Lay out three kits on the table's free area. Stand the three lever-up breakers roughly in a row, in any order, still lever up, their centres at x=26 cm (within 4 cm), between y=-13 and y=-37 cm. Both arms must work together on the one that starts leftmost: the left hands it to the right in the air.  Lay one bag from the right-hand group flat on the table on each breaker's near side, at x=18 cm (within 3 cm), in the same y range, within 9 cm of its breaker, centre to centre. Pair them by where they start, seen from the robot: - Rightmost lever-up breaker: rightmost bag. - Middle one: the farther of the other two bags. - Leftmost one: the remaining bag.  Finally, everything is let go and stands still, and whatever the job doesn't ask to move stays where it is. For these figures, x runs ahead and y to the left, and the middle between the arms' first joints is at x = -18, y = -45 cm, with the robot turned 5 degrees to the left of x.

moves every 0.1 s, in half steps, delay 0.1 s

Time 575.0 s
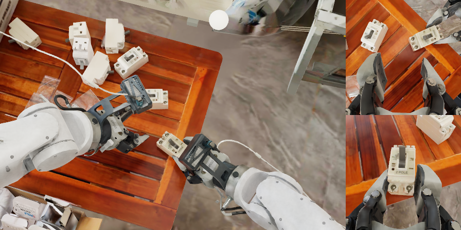C570 R502768323426541554559500581036e584693236 L484747332555575536555500416056e386677267

R498510501500502500515 L505508528496464506500
R497504499500500500515 L505508528496464506500
R499502498500500500512 L502510531496462506500
R499500498 L503508533495462504500
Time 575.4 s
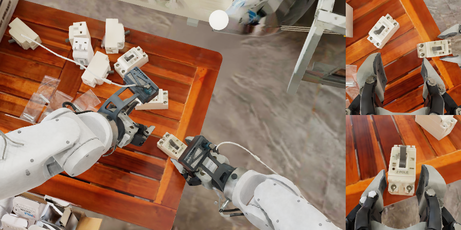C570 R502769323426540554559500581049e584693236 L485749337541579546575500434056e392682269

R521486482 L502508531495466504505
R542472467 L501506529497468503505e542526505
R543474471 L499504522497476503500e533520504
R530460477500502500500e545486464 L499506517497478503500
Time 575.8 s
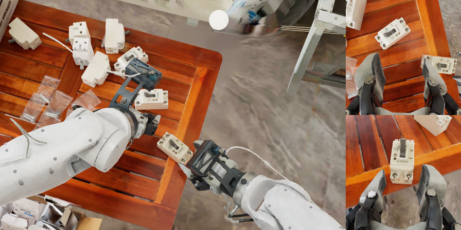C570 R508765319427540555560500580049e591691231 L486750341529581551587499451060e400687271

R528446478497506499500e549482458 L497508522497474503500
R532434483500510500500 L501506521497474503500
R541450478499514498500 L499506522495474504500
R554466473497520497500 L499506522494476502500
